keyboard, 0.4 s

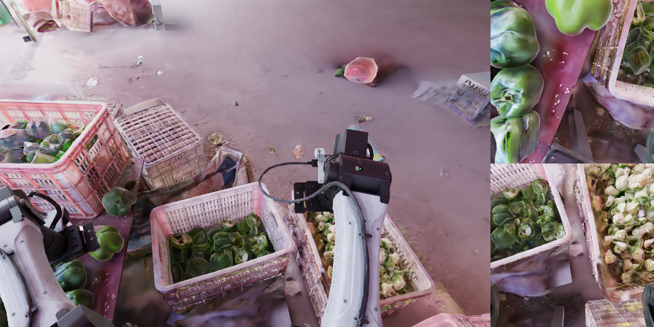R 184 493 356, 2 89 46, 100 -1 -2, 98. L -410 580 258, -8 97 22, 85 -5 52, 98. Camera 1168, 0 71 70, 100 0 0

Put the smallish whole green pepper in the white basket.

L> a27 f33 s25 k4 q9 l2
